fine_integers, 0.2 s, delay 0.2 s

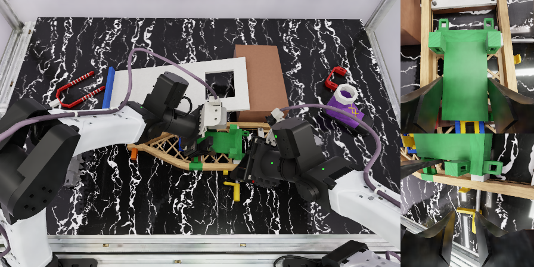R 218 -117 55, 41 49 -77, -3 -84 -55, 26. L 314 -54 37, -3 -85 -52, -100 6 -4, 58. Camera -10 -11 724, 45 -1 -89, 0 -100 1
21797,-11695,5525,-25180,2053,-5265,2628,31433,-5387,3662,15360,-16650,8998,5822

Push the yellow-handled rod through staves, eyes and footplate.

19287,-13272,3944,-26012,374,215,2525,31452,-5383,3662,15363,-16669,9008,4499
